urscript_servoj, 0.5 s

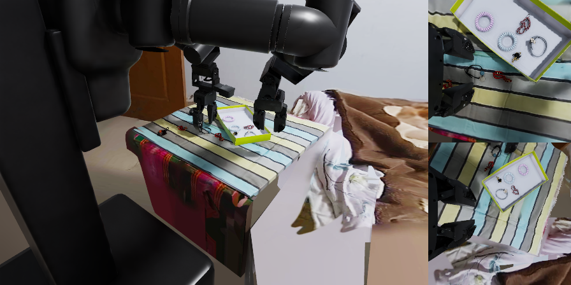R joints -85 -65 101 -108 -114 45 -34, 440 -257 117, 32 12 -94, 34 -94 0, 34. L joints -84 9 -112 -79 59 63 -23, 428 31 26, 0 0 -100, -100 -9 0, 60. Camera -368 -674 622, 65 54 -54, 64 -77 0
servoj([-1.4850, -1.1384, 1.7571, -1.8828, -1.9837, 0.7848, -0.5982]) # right
rq_move(151) # right
servoj([-1.4672, 0.1537, -1.9543, -1.3724, 1.0216, 1.0996, -0.3948]) # left
rq_move(68) # left

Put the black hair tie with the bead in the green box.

rq_move(147) # right
servoj([-1.4050, 0.1590, -1.9190, -1.3497, 0.9343, 1.1057, -0.4200]) # left
rq_move(192) # left
